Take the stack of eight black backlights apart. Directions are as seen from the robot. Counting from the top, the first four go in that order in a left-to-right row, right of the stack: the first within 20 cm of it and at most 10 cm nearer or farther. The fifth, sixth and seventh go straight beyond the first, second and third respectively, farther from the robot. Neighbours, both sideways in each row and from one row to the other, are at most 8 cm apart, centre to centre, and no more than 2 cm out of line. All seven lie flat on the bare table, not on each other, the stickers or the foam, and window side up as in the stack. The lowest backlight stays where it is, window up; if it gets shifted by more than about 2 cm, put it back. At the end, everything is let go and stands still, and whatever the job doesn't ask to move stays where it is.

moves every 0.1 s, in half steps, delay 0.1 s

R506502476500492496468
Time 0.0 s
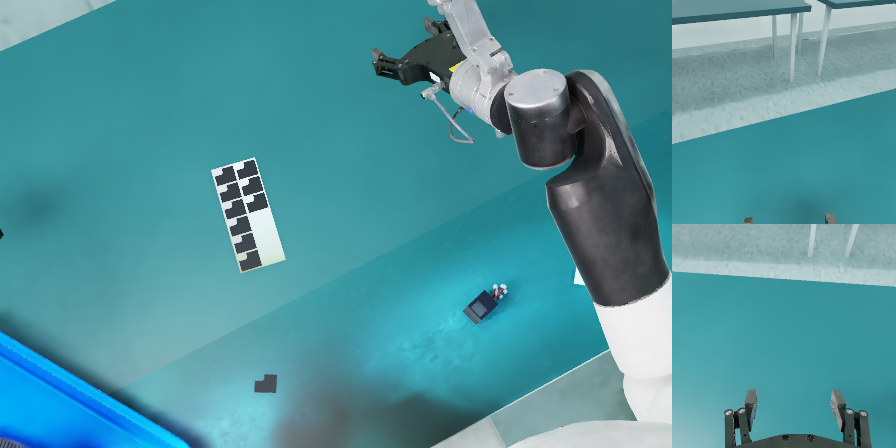C575 R521713369456559568584500554070e592703262 L394708309487556582598498517069e437694190

R513504451498484490468
R519506438498474486479
R519506438497468483495
R525508439498468479500
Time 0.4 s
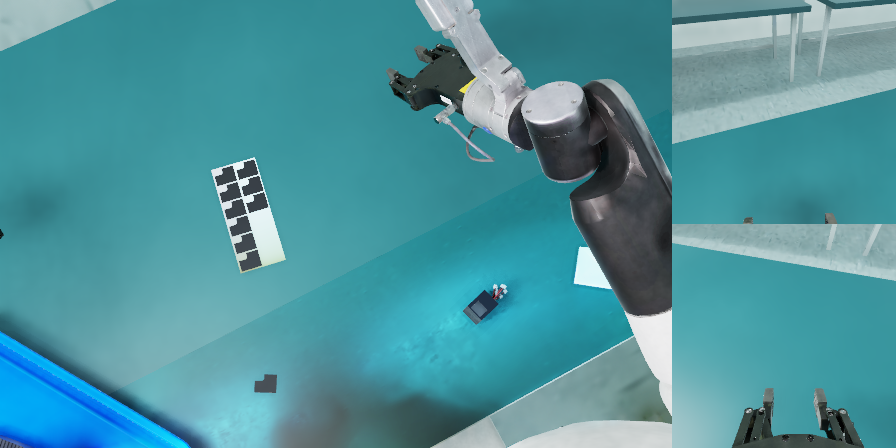C575 R523714358450564558573495568038e602700262 L394708309487556582598498517069e437694190

R523506438498468479500
R521506437498468479500
R523506438498468479500e584434522
R521506437497468481500e582426523
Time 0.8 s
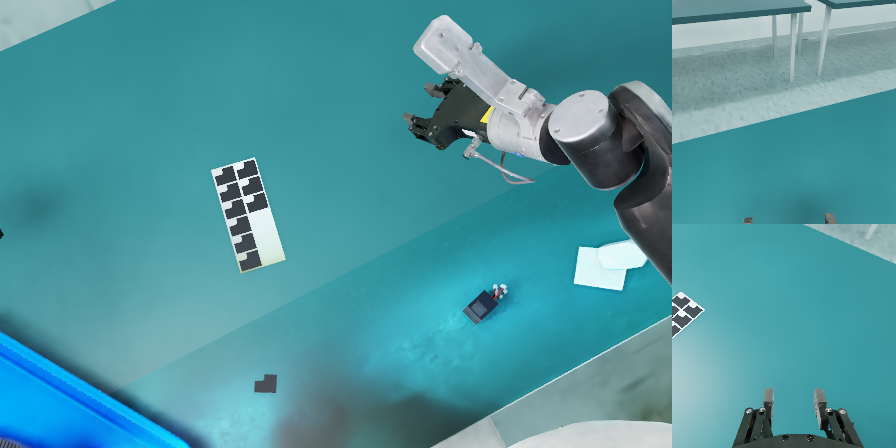C575 R526715344446572544554489584038e619690266 L394708309487556582598498517069e437694190

R525506439498468479500
R523506438498466479500
R521506437497466481500
R522506440497468481500
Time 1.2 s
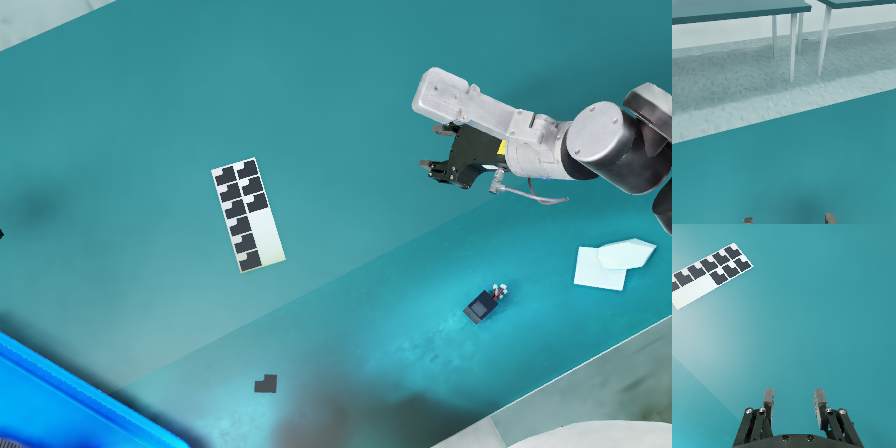C575 R530716332447579531533486593038e630678270 L394708309487556582598498517069e437694190

R522506440499468482500
R522506442500466480500
R521508439498466479500e521432522
R520506441497468481500
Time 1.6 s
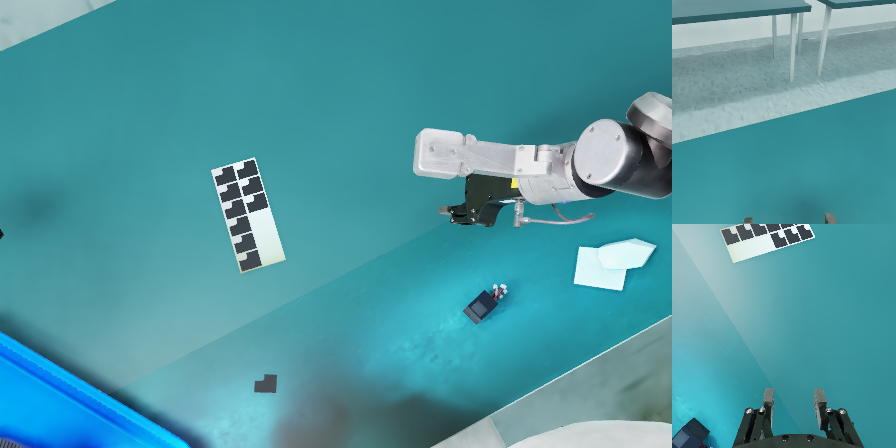C575 R534718319452586517508485599038e636665273 L394708309487556582598498517069e437694190

R522506442499468482500
R519508443499468482500
R518512440497468483500
R515512441497468483500
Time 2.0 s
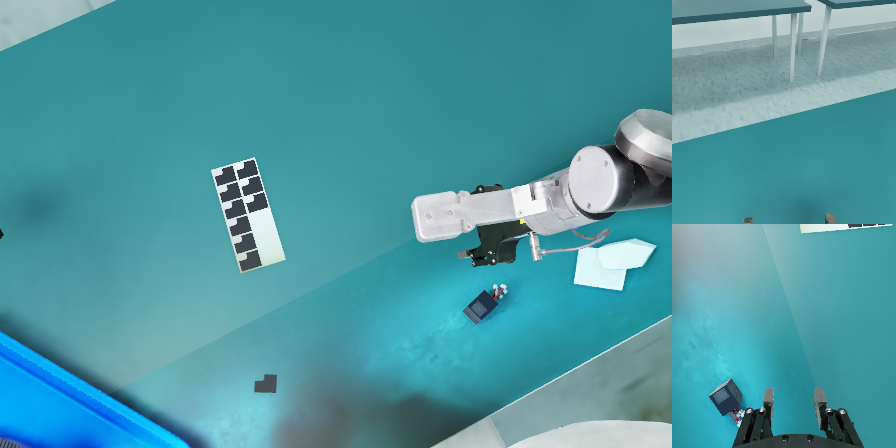C575 R538720306461592504482488598038e638657276 L394708309487556582598498517069e437694190

R517516442498466484500
R507508466500480491500
R506510472499484493500
R508516467498480490500
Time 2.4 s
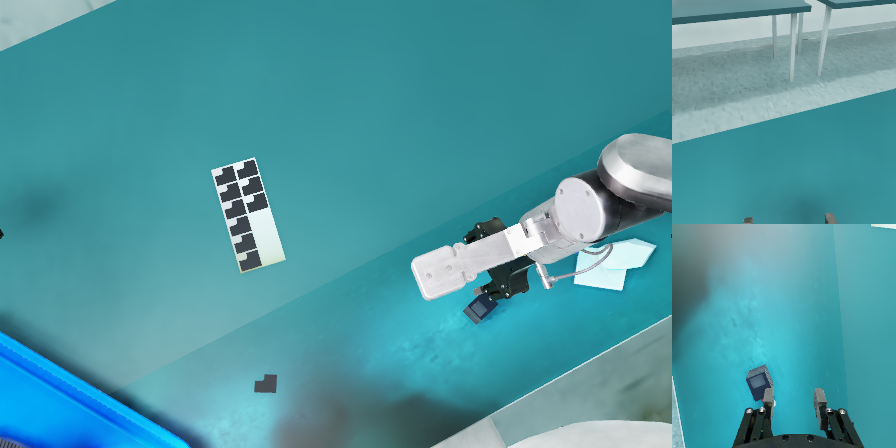C575 R541723297470595497463492593038e637656278 L394708309487556582598498517069e437694190

R508516462498480490500
R501508478498488495500
R500510485498490495500e492492514
R503514488500490496500e492490514
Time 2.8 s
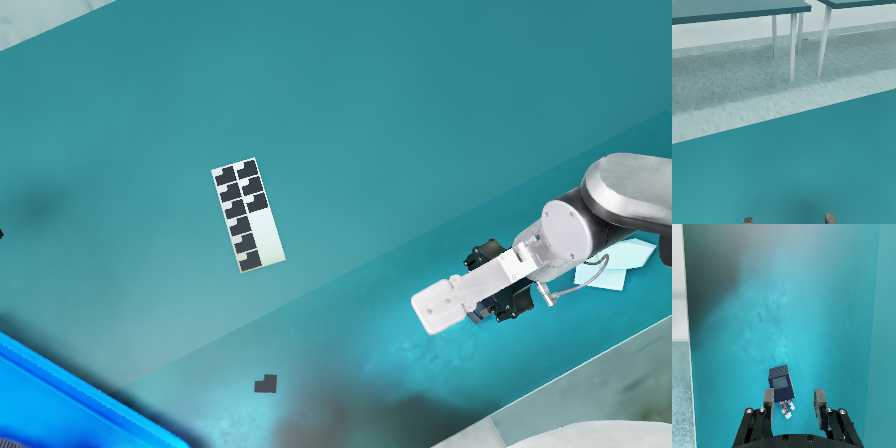C575 R542726291477597492453496588038e635657280 L394708309487556582598498517069e437694190

R503512493500490496500
R505510494500492496500
R502510490500492496500
R502510490500492496500
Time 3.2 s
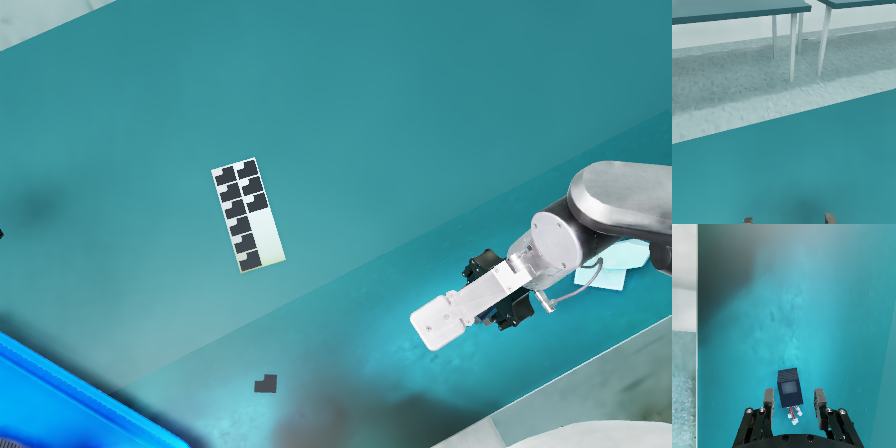C575 R543728289481598490447498585038e634657282 L394708309487556582598498517069e437694190

R501510487499492497500e492492512
R501510492499494497500e494486513
R504504502
R500500504
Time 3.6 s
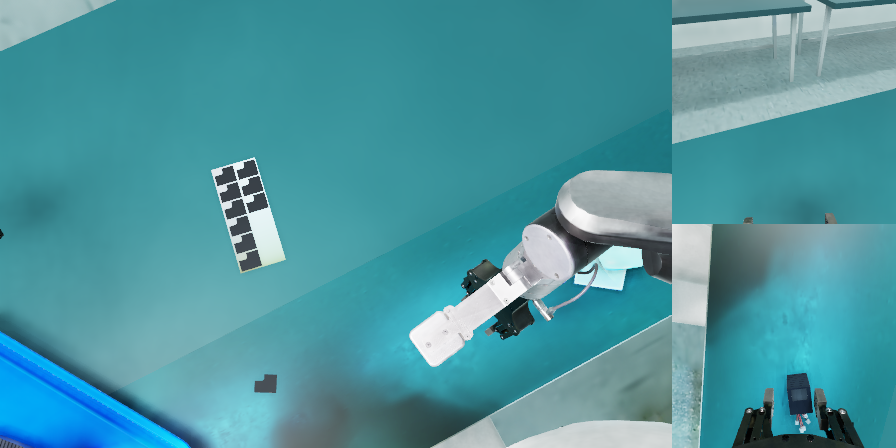C575 R544730286483598489442500582038e633656284 L394708309487556582598498517069e437694190

hold
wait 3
R505508509500494500500
R509514515500488500500
R512514516501488498500
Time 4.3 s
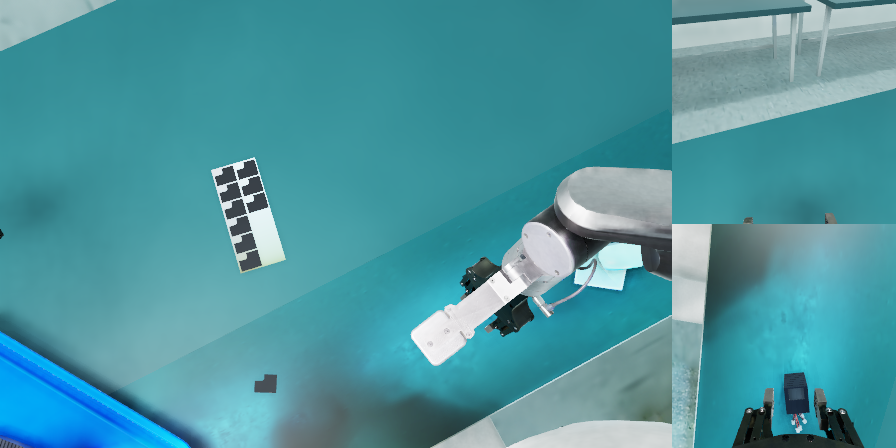C575 R544731288483598488439499579038e632656284 L394708309487556582598498517069e437694190

R510510513501490498500
R507508510500494500500
R505510504500496500500e499486508
R504514502500496500500e496486509
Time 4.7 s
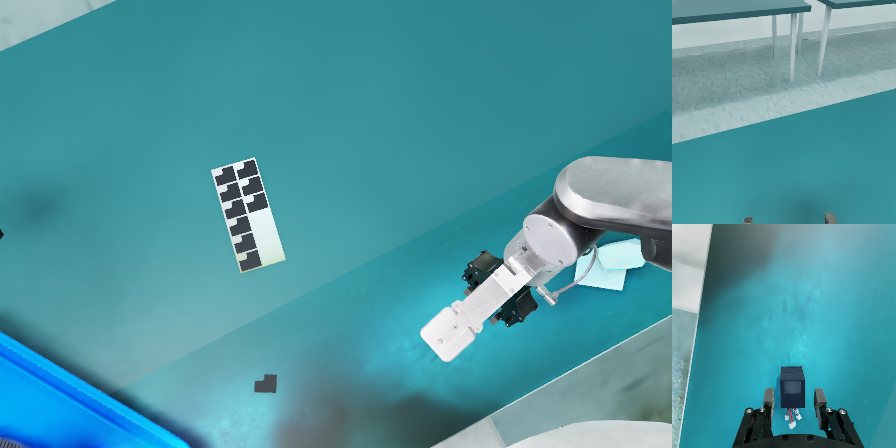C575 R546734289484598487434500575038e632655284 L394708309487556582598498517069e437694190

R501512507
R500510504501496498500
R500506500
hold
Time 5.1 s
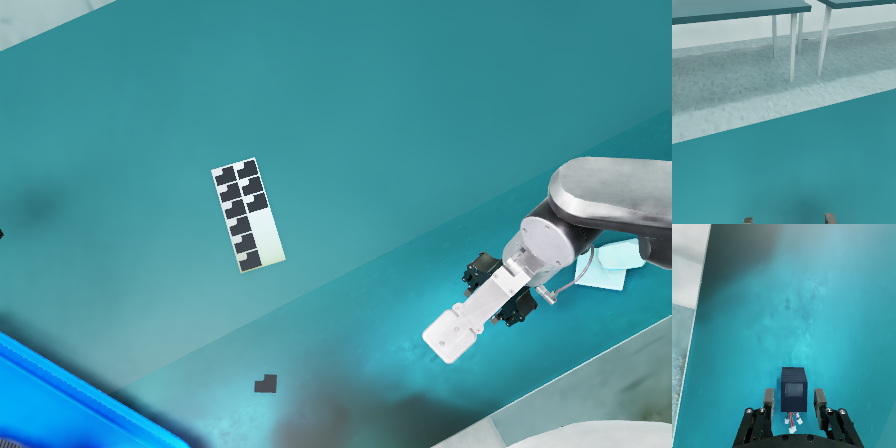C575 R546736290485598487432500574038e632654285 L394708309487556582598498517069e437694190

hold
hold
R500500500500500500477
R500500500500500500477
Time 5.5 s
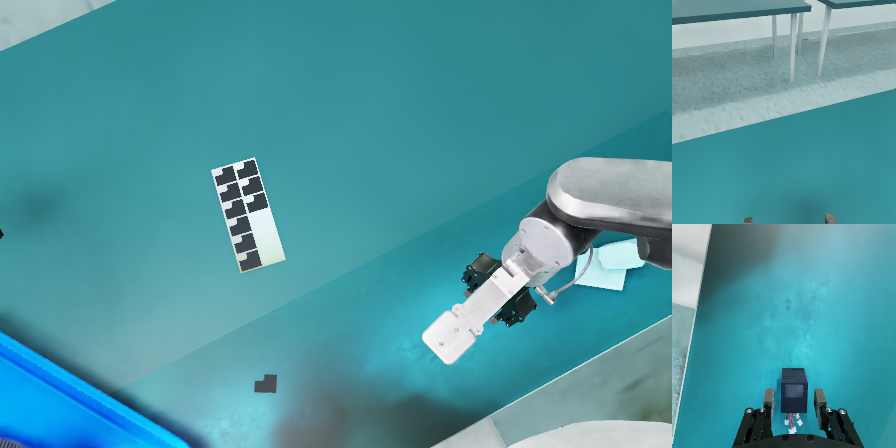C575 R546736290486598487432500574034e632654285 L394708309487556582598498517069e437694190

R500500500500500500485
R500500500500500500492
R500480500500500500492
R500462500500500500492
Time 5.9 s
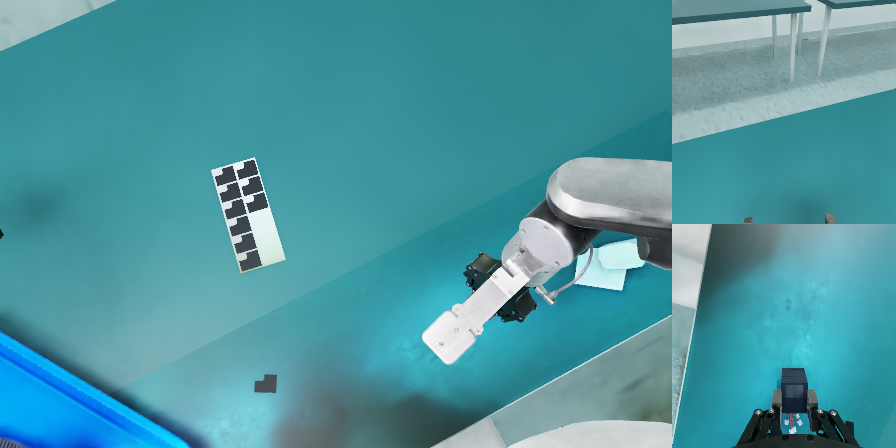C575 R546735290486598487432500573023e632654285 L394708309487556582598498517069e437694190

R498470504e503478503
R498490504e503484503
R500498504
hold
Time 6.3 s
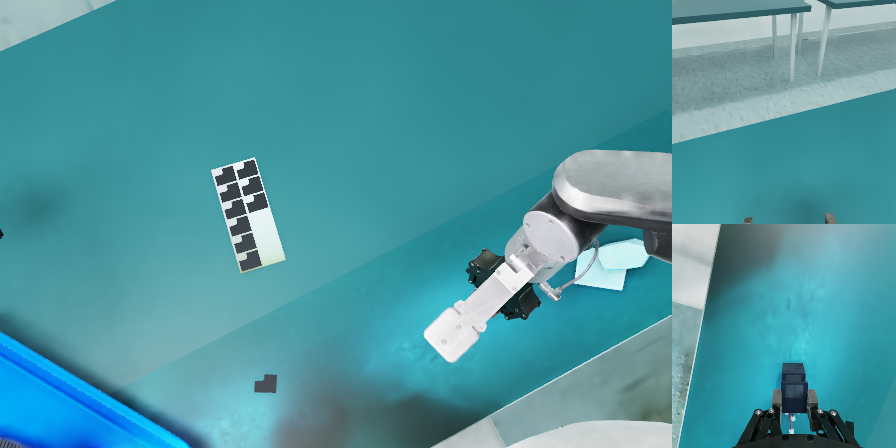C575 R546731290486598487432500573023e632651286 L394708309487556582598498517069e437694190

hold
hold
R513498525500510500490
R525500553499520502490
R532504571502522501490
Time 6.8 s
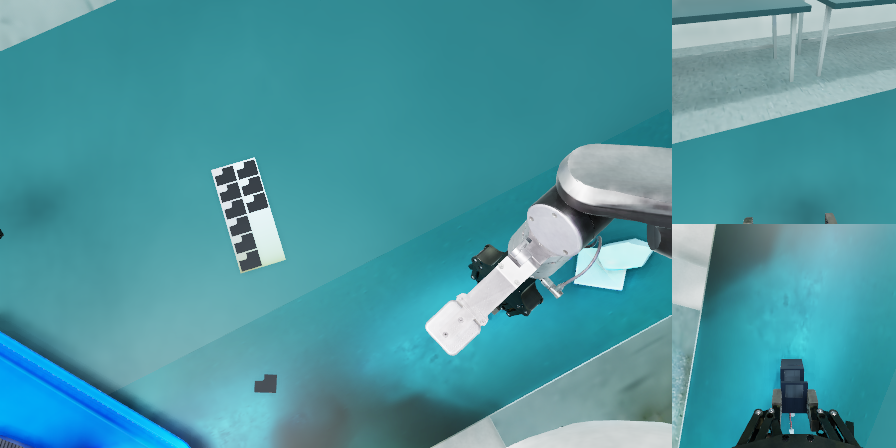C575 R547731293485598487435500576023e633651285 L394708309487556582598498517069e437694190

R534508570501520498490
R527508556500516500490
R522522545502514501490
R518532534501514498490
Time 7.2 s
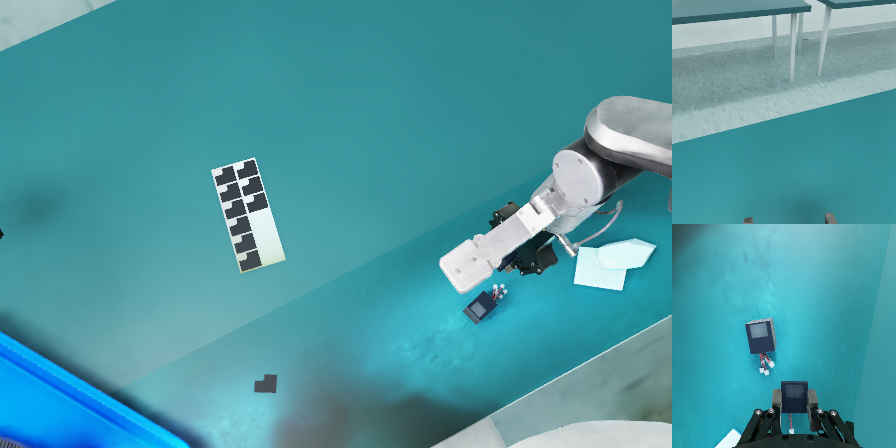C575 R553733305483598490446499584023e635649283 L394708309487556582598498517069e437694190

R515532524498512499490
R510526517498508499490
R508520512500506500490
R502520505
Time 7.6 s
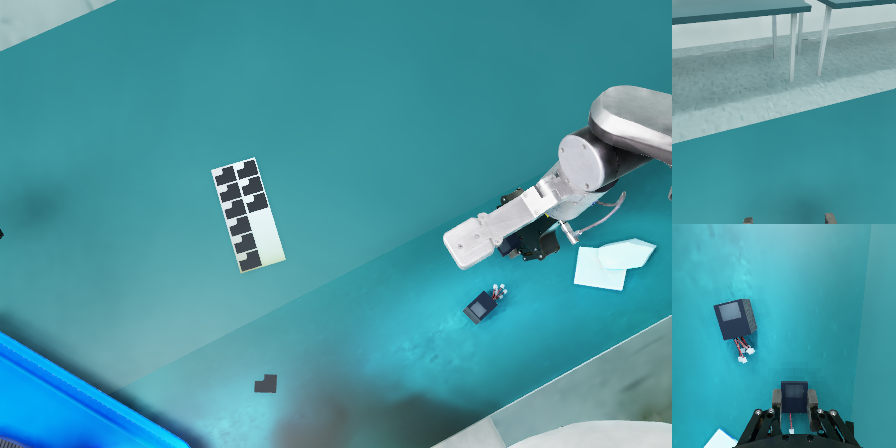C575 R555739311482598492453499588023e635650283 L394708309487556582598498517069e437694190

R502520501498504499490
R501518498
R500516500
R500516500500504500490
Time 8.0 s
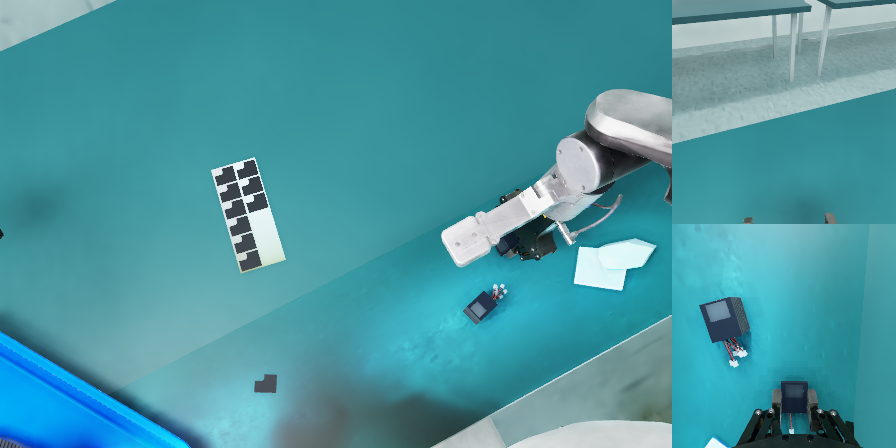C575 R556742311482598491454499589023e634651283 L394708309487556582598498517069e437694190

R500516500
R501512498
R501506498
hold
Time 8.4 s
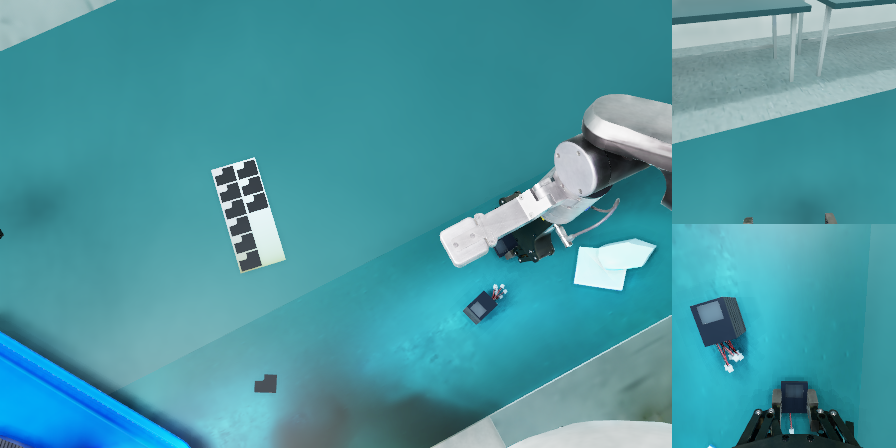C575 R556744311482598492456499590023e634651284 L394708309487556582598498517069e437694190

hold
hold
R500502500500500500515
R500500500500500500515
R500486500500498500511
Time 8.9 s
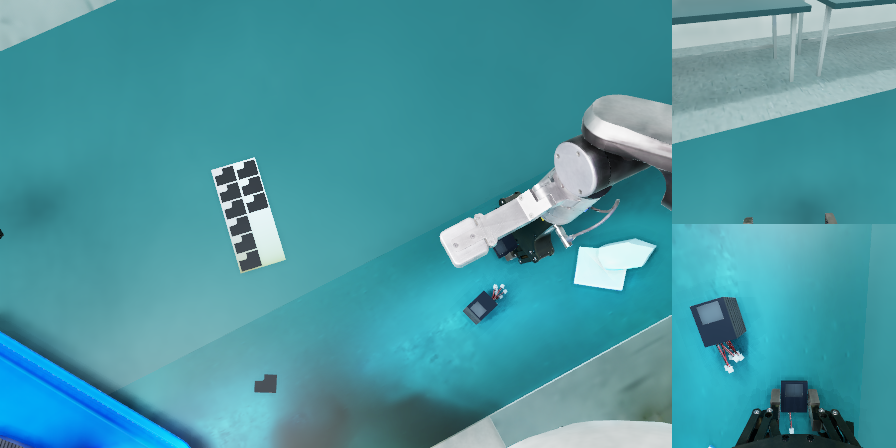C575 R556744311482598492456499590030e634651284 L394708309487556582598498517069e437694190

R500470500500496500500
R488448482500490500500
R479434464502484501500
R471452452502484501500
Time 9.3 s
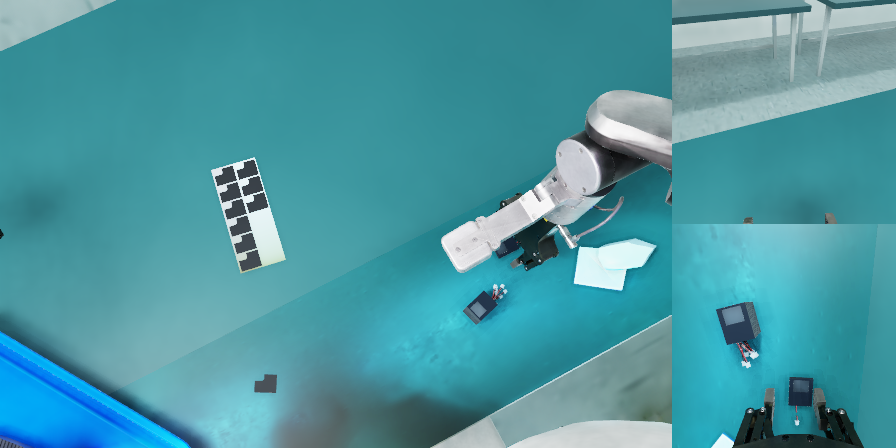C575 R555737308483598490451501587037e635650283 L394708309487556582598498517069e437694190

R474478451502486501500
R474492451501488503500
R483496468500494500500
R487500475500494500500
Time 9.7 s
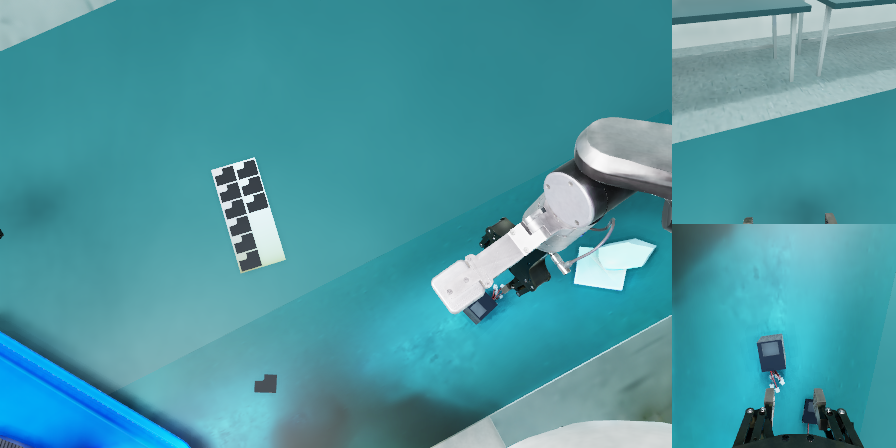C575 R550733299483598489444499583037e635649284 L394708309487556582598498517069e437694190

R487502475500492500500
R488504473500494500500
R490504478
R492502483500496500500
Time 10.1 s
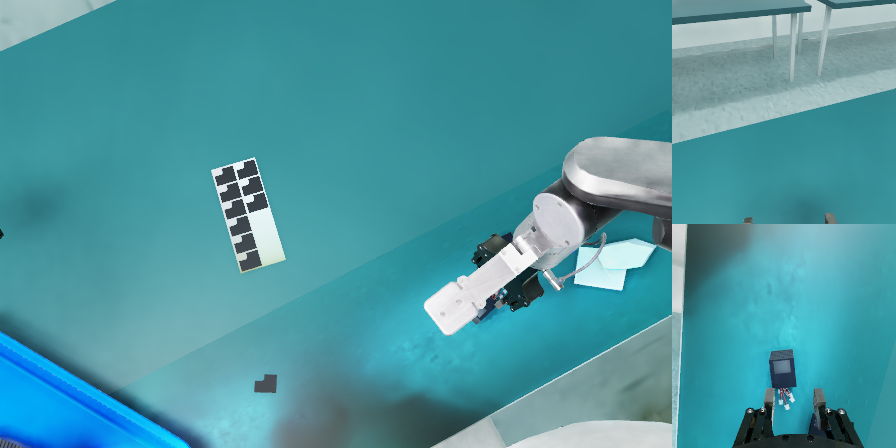C575 R548733294484598489441499581037e633650285 L394708309487556582598498517069e437694190

R492502483e494494508
R492502483500496500500e494492508
R491498490500494500500
R491498490
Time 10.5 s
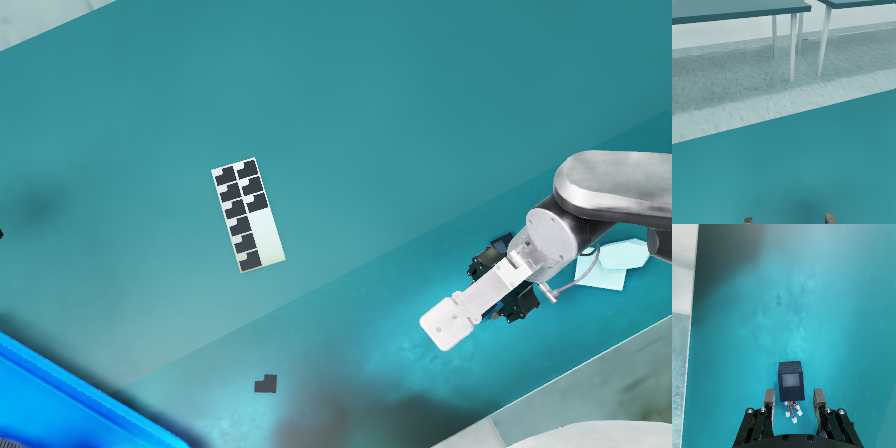C575 R546734291484598488439500579037e632650286 L394708309487556582598498517069e437694190

R495500491
R499500497
R500498500
hold
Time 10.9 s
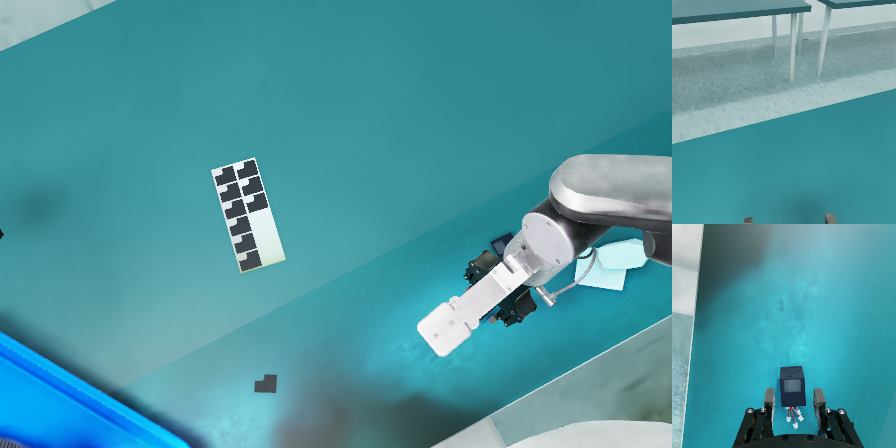C575 R546734290485598488438500579037e632651286 L394708309487556582598498517069e437694190

R500504500502496501500
R501510498502492501500
R502516496500490500500
R500516500498490499500
R500508500
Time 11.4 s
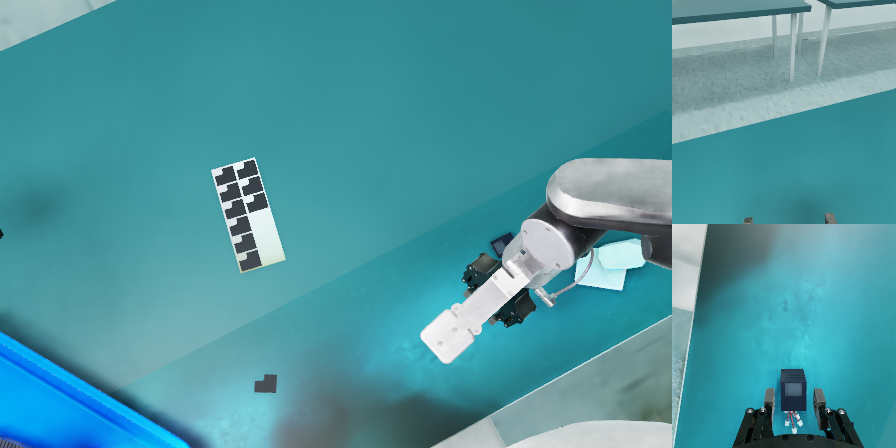C575 R546736290485598488434499575037e632651287 L394708309487556582598498517069e437694190

hold
hold
hold
R500500500500500500478
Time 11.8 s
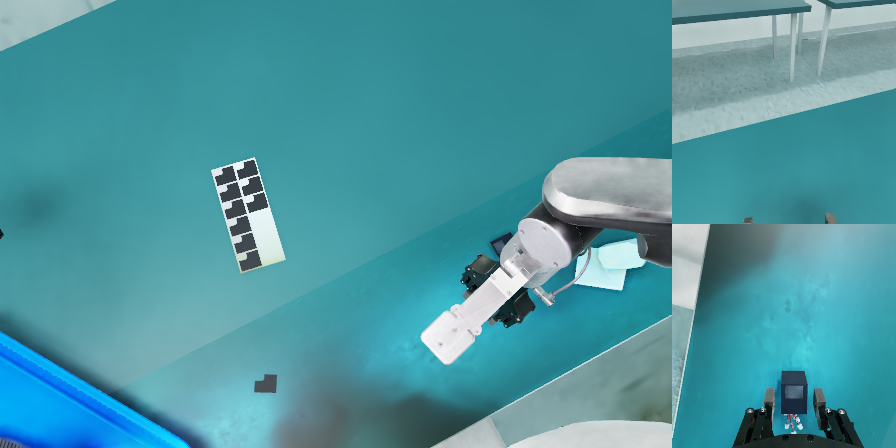C575 R546737290485598487432500574037e631652287 L394708309487556582598498517069e437694190

R500500500500500500478
R500500500500500500485
R500500500500500500492
R500482500500500500492
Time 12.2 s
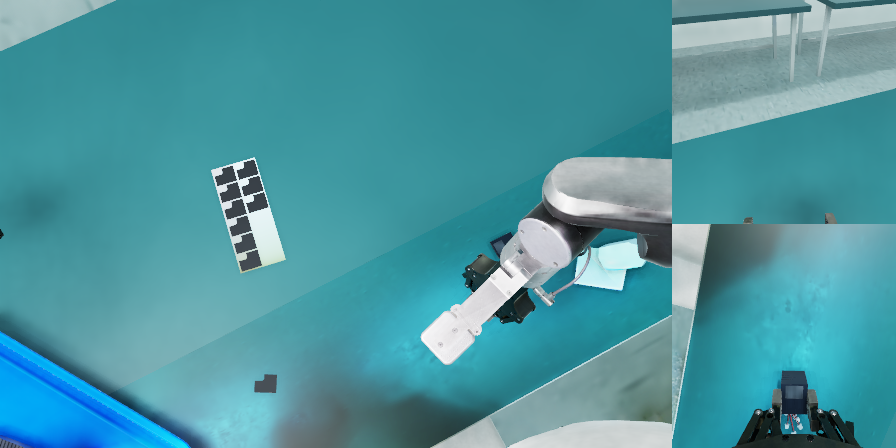C575 R546737290485598487432500574023e631651287 L394708309487556582598498517069e437694190

R500462500500500500492
R498470504
R498488504
hold
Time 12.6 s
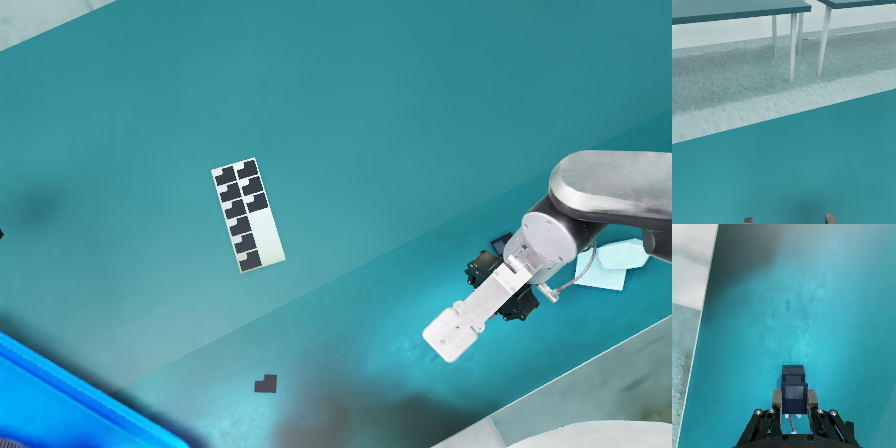C575 R546732290485598487432500574023e632650286 L394708309487556582598498517069e437694190

hold
R519498522502508501490
R540498544502516501490
R551504558500518500490
R550508560500516500490
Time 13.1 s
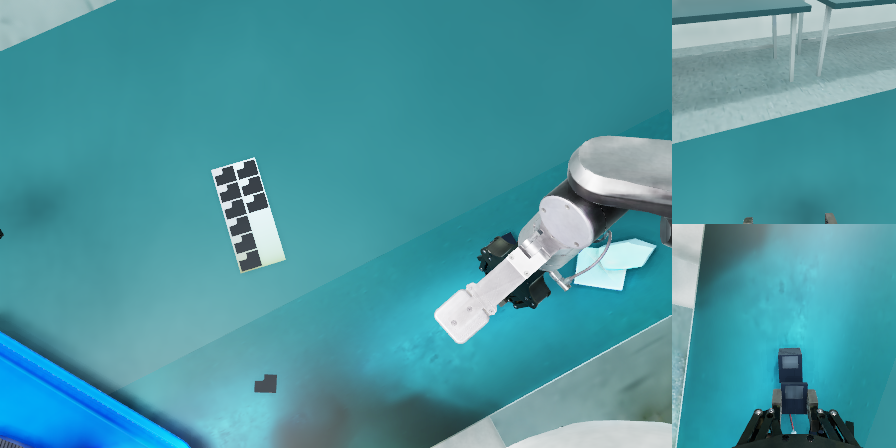C575 R550732295484598488437499578023e635647284 L394708309487556582598498517069e437694190

R543510550501514498490
R544512548501514498490
R546514554500514500490
R543512550500514500490
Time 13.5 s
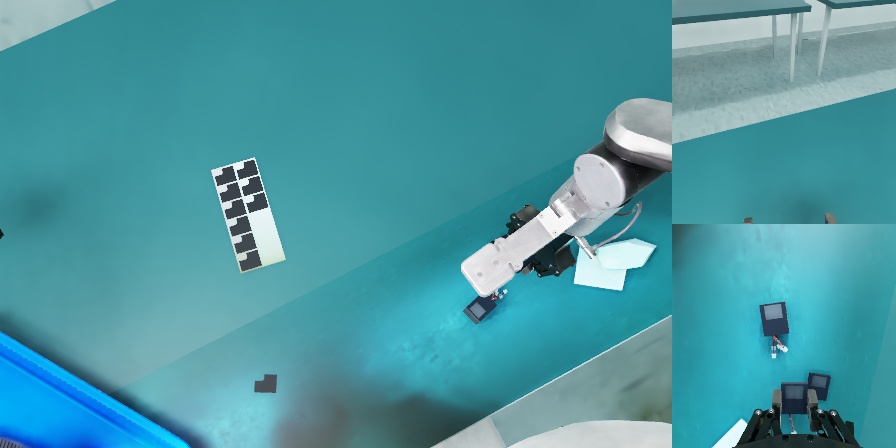C575 R559734305483598489445500583023e638645280 L394708309487556582598498517069e437694190

R538516543500514500490
R534518537500512500490
R530518531501510498490
R524516524501508498490
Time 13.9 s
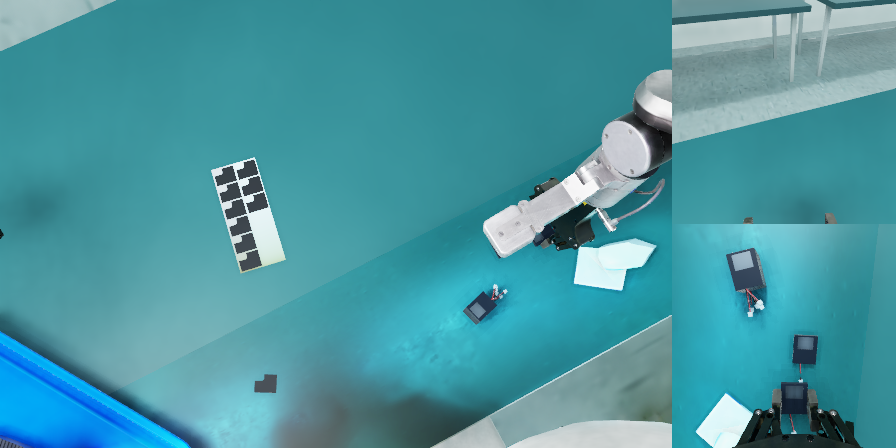C575 R566737314482598491452500588023e639643279 L394708309487556582598498517069e437694190

R519514517
R511516509500504500490
R506518505
R504518502500504500490
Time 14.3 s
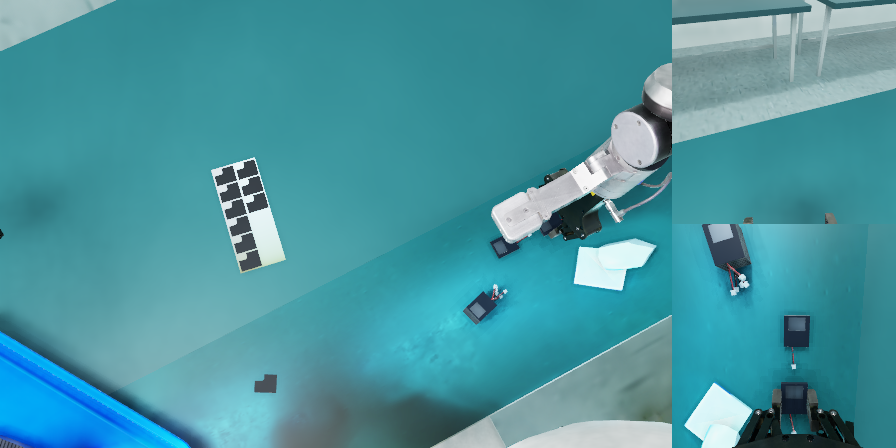C575 R569740317482598492455499589023e639644279 L394708309487556582598498517069e437694190

R502516501
R503516499
R504516502498502499490
R502512501
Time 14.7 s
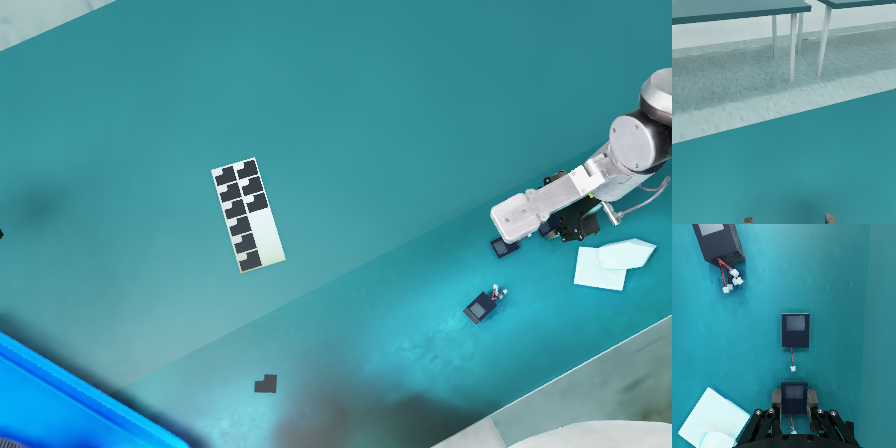C575 R570743318482598492457499590023e639644279 L394708309487556582598498517069e437694190

R500506500
hold
hold
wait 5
R500500500500500500515
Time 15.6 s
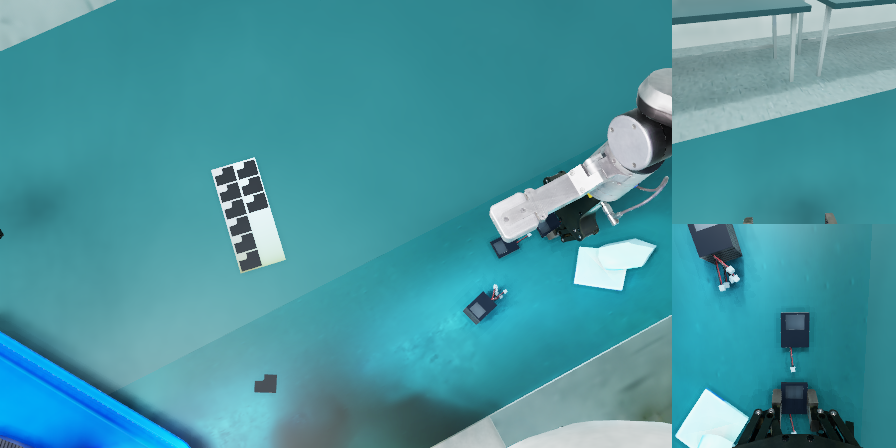C575 R570744318482598492457500590023e638645280 L394708309487556582598498517069e437694190

R500500500500500500515
R499484497500498500511
R497470497
R480462480502494501500
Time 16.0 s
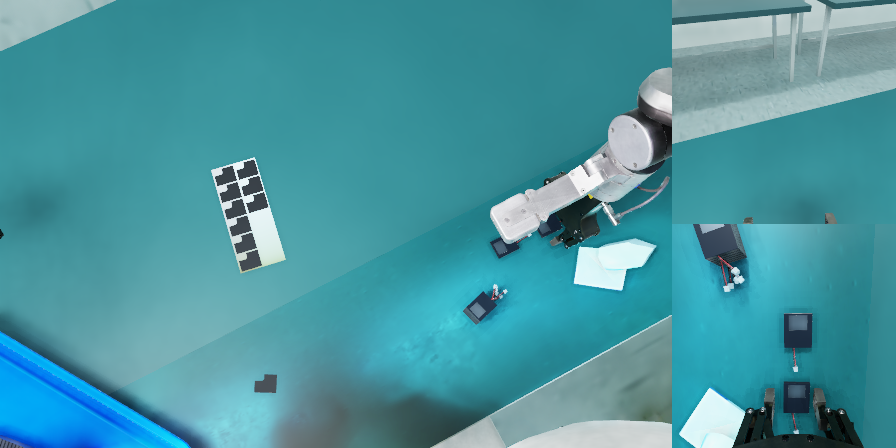C575 R570743317483598491456500590037e639645280 L394708309487556582598498517069e437694190

R464462462502490501500
R464468462502488501500
R460476462502488501500
R455482454500490500500
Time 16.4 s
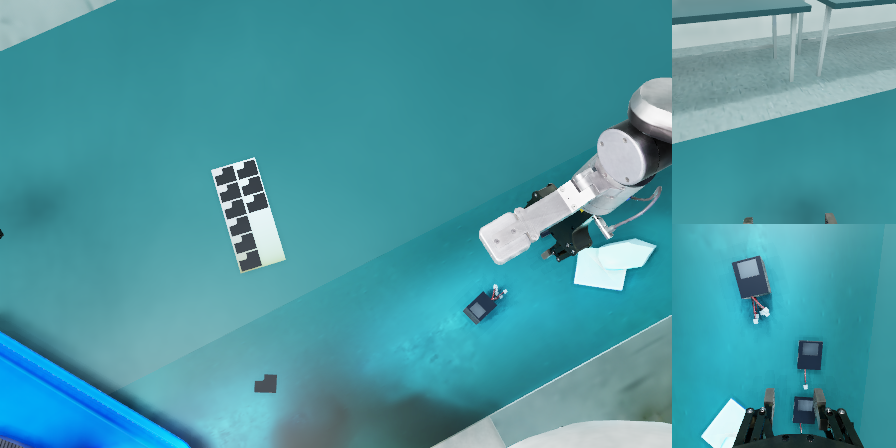C575 R564736310483598491451500587037e639644279 L394708309487556582598498517069e437694190

R455486454499490502500
R457490454501488503500
R457492454502488501500
R460494456500490500500
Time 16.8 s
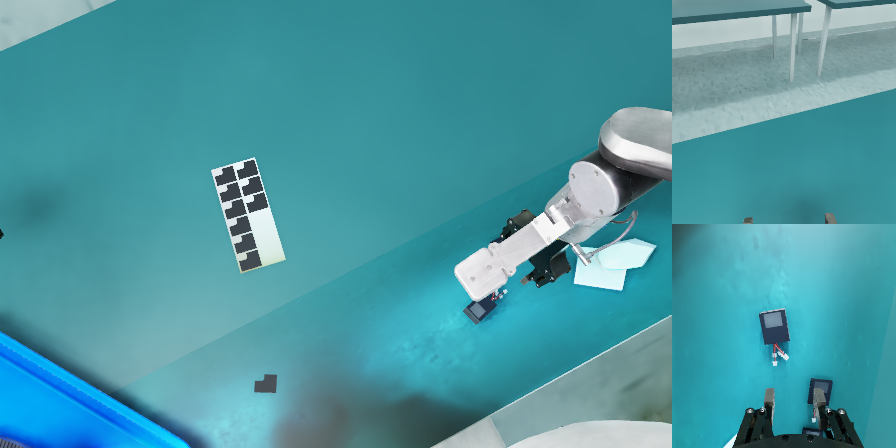C575 R556734301483598490445499584037e637645281 L394708309487556582598498517069e437694190

R474496471500494500500
R479500478500494500500
R481502478500494500500
R481502478500494500500
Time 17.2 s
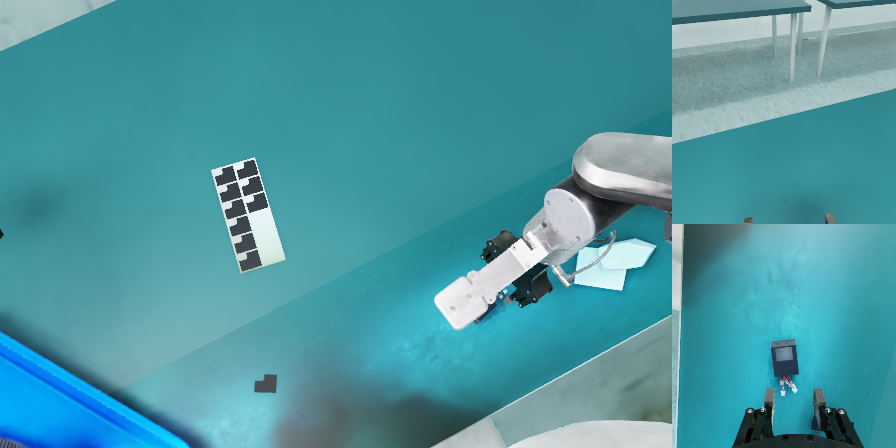C575 R550734295484598489441500581037e635648284 L394708309487556582598498517069e437694190

R484502482
R488502484499496502500
R489502484
R490502487500496500500
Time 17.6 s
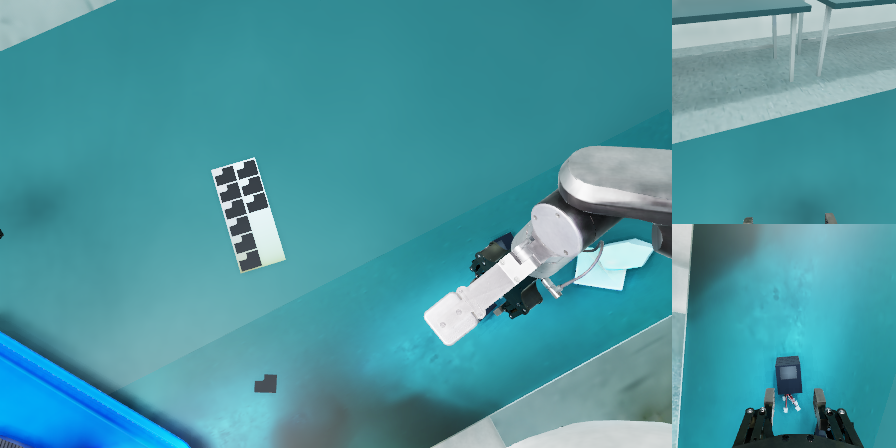C575 R547735292484598488440499580037e633650285 L394708309487556582598498517069e437694190

R490502487
R490500487
R494500493
R497500497
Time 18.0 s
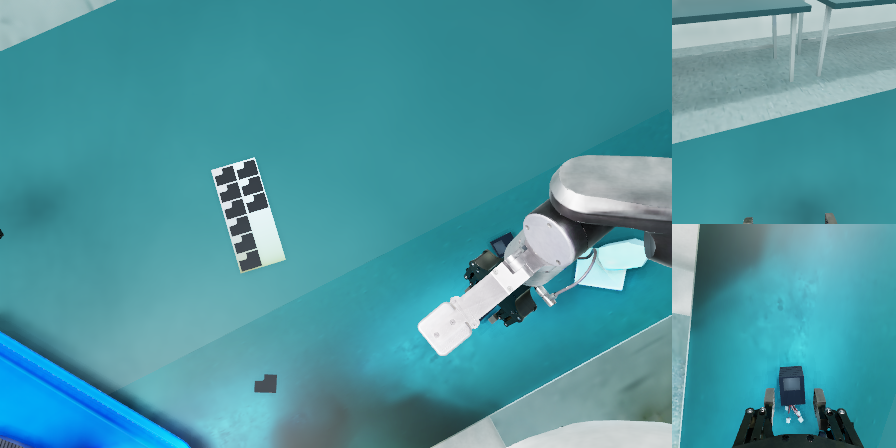C575 R546735290484598488439500579037e632651286 L394708309487556582598498517069e437694190

hold
hold
R500504500500494500500
R501510498500490500500
R501514498500490500500
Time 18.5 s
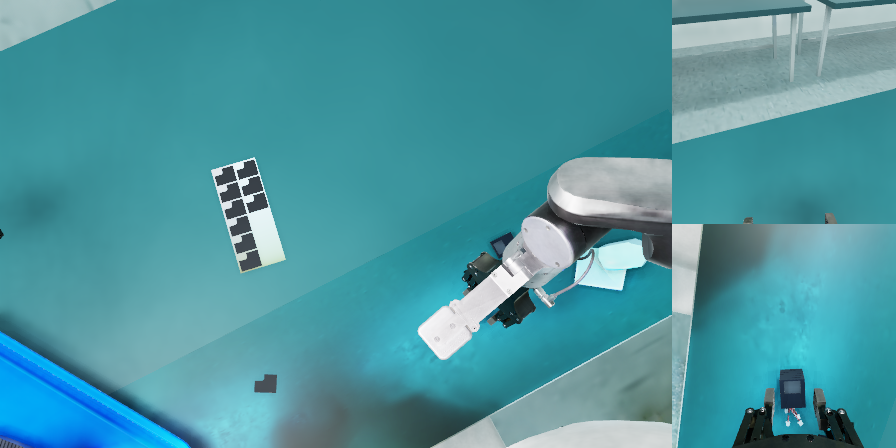C575 R545736290484598488435499576037e632651286 L394708309487556582598498517069e437694190

R500514500500492500500
R502510501
R502504501
hold
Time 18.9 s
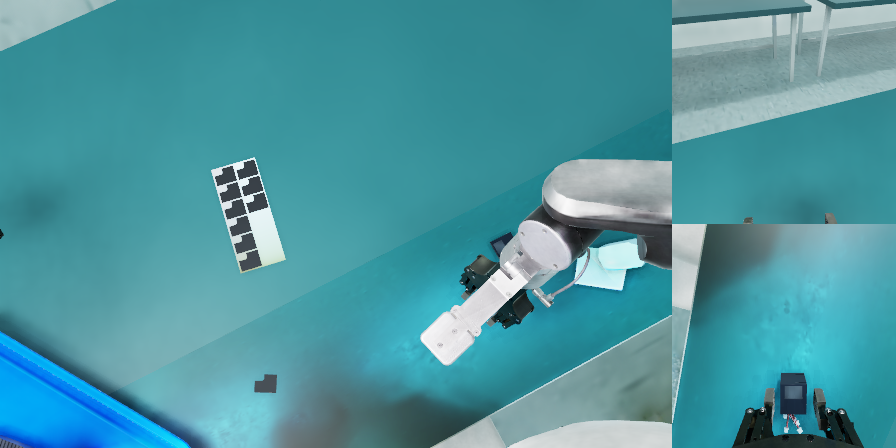C575 R545738290484598487433499574037e631652287 L394708309487556582598498517069e437694190

hold
hold
R502500501501500498478
R500500500501500498478
R498498499500500500485
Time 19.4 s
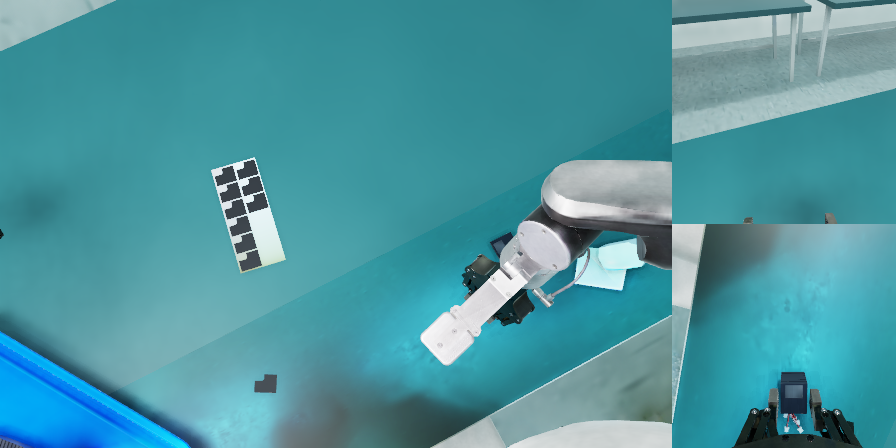C575 R546738290485598487433499574027e631652287 L394708309487556582598498517069e437694190

R500498500500498500492
R500480500500500500492
R502462501500500500492
R499470502
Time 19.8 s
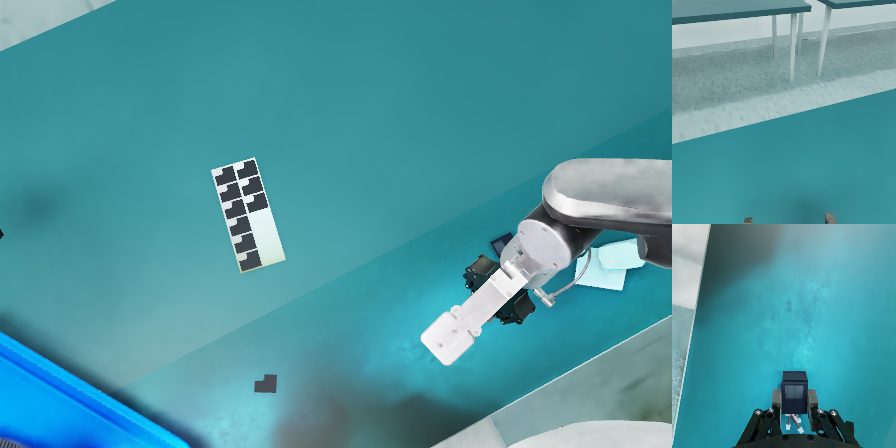C575 R546736289485598487433500574024e631651287 L394708309487556582598498517069e437694190

R498490504
hold
hold
R521498521500506500490
R544498539500514500490
